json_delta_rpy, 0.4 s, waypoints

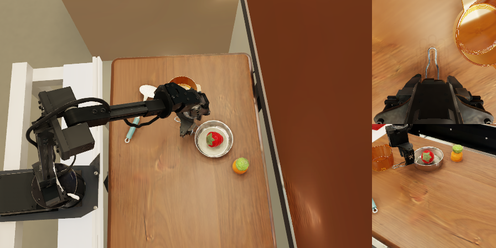R 316 127 47, 0 0 -100, 58 82 0, 39. Camera 277 -122 829, 3 30 -95, 100 -10 0

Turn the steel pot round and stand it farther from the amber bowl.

{"arm": {"position": {"x": -2.2, "y": -0.2, "z": -18.2}, "rotation": {"roll": -0.4, "pitch": 0.8, "yaw": 0.1}, "grip": 0.69}}
